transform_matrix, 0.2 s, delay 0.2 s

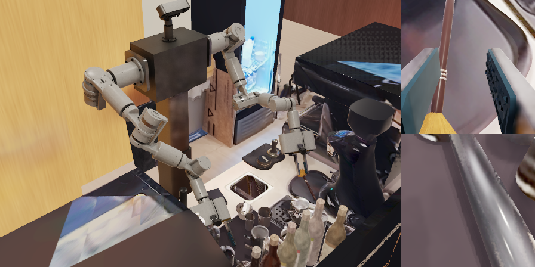R 677 -310 31, 80 -22 -56, -21 -97 8, 94. L 637 239 76, 58 -33 -74, -49 -87 0, 30. Base. Camera 1408 -1080 1282, -61 55 -56, 67 74 0
right matrix: 0.569 -0.209 0.796 0.677 -0.051 -0.974 -0.219 -0.310 0.821 0.084 -0.565 0.031; gripper: 0.094
left matrix: 0.647 -0.494 0.581 0.637 -0.364 -0.869 -0.334 0.239 0.670 0.004 -0.742 0.076; gripper: 0.030
base: 0.000 0.000 0.000

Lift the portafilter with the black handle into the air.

right matrix: 0.569 -0.210 0.795 0.680 -0.039 -0.973 -0.229 -0.297 0.821 0.099 -0.562 0.031; gripper: 0.067
left matrix: 0.646 -0.495 0.582 0.637 -0.363 -0.869 -0.336 0.239 0.672 0.006 -0.741 0.076
base: 0.000 0.000 -0.006
